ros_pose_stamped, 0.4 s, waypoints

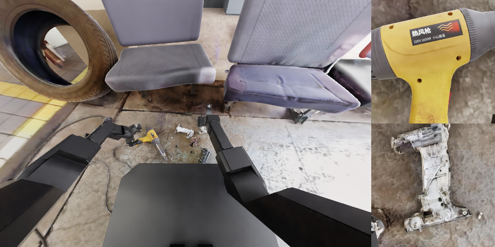R 591 -125 143, 43 -1 -90, -3 -100 0, 86. L 504 335 92, 19 -45 -87, -92 -39 0, 86. Base. Camera 217 23 767, 51 -1 -86, 0 -100 1
right_pose: {position: {x: 0.5907, y: -0.1251, z: 0.1432}, orientation: {x: 0.975, y: -0.015, z: 0.222, w: 0.004}}
right_gripper: {position: 0.0859}
left_pose: {position: {x: 0.5038, y: 0.3350, z: 0.0916}, orientation: {x: 0.805, y: -0.537, z: 0.211, w: 0.138}}
left_gripper: {position: 0.0860}
base: {forward: 0.0000, left: 0.0000, turn_left: 0.000}

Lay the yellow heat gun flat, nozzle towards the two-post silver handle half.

right_pose: {position: {x: 0.5907, y: -0.1250, z: 0.1432}, orientation: {x: 0.975, y: -0.016, z: 0.222, w: 0.003}}
left_pose: {position: {x: 0.5062, y: 0.3395, z: 0.0296}, orientation: {x: 0.794, y: -0.553, z: 0.212, w: 0.141}}
left_gripper: {position: 0.0859}
base: {forward: -0.0001, left: -0.0001, turn_left: 0.000}
